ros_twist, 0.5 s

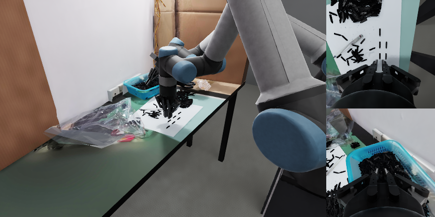R 845 -48 63, 34 54 -77, 85 -53 0, 19. L 556 156 50, 0 -1 -100, -100 0 0, 15. Camera 87 813 549, 52 -69 -50, -80 -60 0

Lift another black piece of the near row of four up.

right_twist: {linear: {x: 0.000, y: 0.000, z: -0.001}, angular: {x: 0.00, y: 0.00, z: 0.00}}
right_gripper: {position: 0.019}
left_twist: {linear: {x: 0.003, y: -0.003, z: -0.034}, angular: {x: 0.00, y: 0.00, z: 0.00}}
left_gripper: {position: 0.015}
